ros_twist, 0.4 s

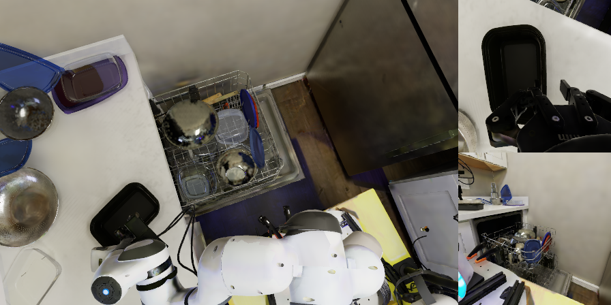R 330 520 89, 27 -4 -96, -91 -33 -25, 41. Camera 276 224 1160, 17 -8 -98, -41 -91 0

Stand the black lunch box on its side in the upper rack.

twist: {linear: {x: 0.016, y: 0.004, z: -0.065}, angular: {x: -0.03, y: -0.05, z: 0.02}}
gripper: {position: 0.040}
